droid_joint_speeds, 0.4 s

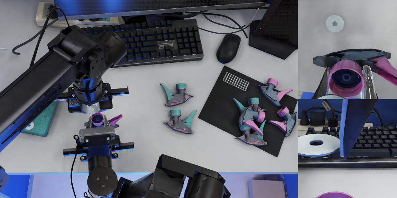R joints 69 126 51 79 63 -5, 303 52 99, 100 9 -1, 9 -100 2, 31. L joints -39 117 118 -89 -2 -45, 310 61 158, 1 2 -100, 10 -99 -1, 24. Camera -8 -12 870, 43 -8 -90, -3 -100 7

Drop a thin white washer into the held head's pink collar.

[0.00, 0.00, 0.00, 0.00, 0.00, 0.00, 0.80, 0.00, 0.00, -0.01, 0.01, 0.00, 0.00, 0.78]
